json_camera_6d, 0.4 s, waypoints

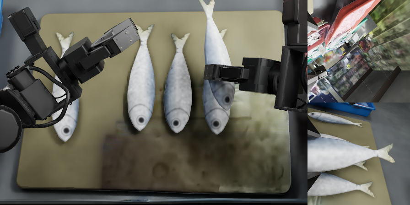R 122 -51 739, -60 -10 79, 79 8 61, 52. L -37 -125 690, 85 -52 -10, 8 33 -94, 73. Camera 1624, -10 -30 -95
{"right": {"position": [0.122, -0.051, 0.739], "rotation": [0.123, -0.992, -0.034, 0.790, 0.077, 0.609], "gripper": 0.052}, "left": {"position": [-0.037, -0.125, 0.690], "rotation": [-0.519, -0.792, -0.322, 0.083, 0.328, -0.941], "gripper": 0.073}}

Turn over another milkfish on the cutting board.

{"right": {"position": [0.071, -0.089, 0.714], "rotation": [0.240, -0.970, 0.044, 0.421, 0.145, 0.895], "gripper": 0.046}, "left": {"position": [-0.014, -0.133, 0.698], "rotation": [-0.551, -0.834, 0.022, -0.028, -0.008, -1.000], "gripper": 0.073}}
